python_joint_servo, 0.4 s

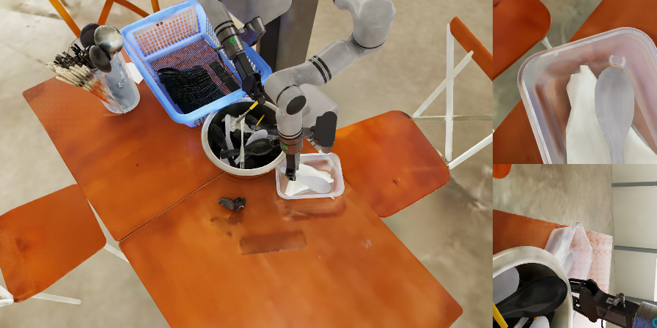R joints 70 122 -143 -86 -164 -31 123, 236 314 200, 19 89 -42, -5 44 90, 4. L joints -24 -58 123 76 105 77 43, 256 487 59, -8 15 -98, 85 52 1, 29. Camera 629 697 916, -30 -33 -89, -75 66 0
right.servo_j([1.226, 2.127, -2.500, -1.495, -2.870, -0.537, 2.153])
right.gripper.move(0.004)
left.servo_j([-0.413, -1.020, 2.154, 1.329, 1.834, 1.352, 0.745])
left.gripper.move(0.029)

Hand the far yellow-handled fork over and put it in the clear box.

right.servo_j([1.227, 2.126, -2.499, -1.495, -2.872, -0.537, 2.157])
right.gripper.move(0.000)
left.servo_j([-0.414, -0.990, 2.133, 1.357, 1.814, 1.380, 0.742])
left.gripper.move(0.030)
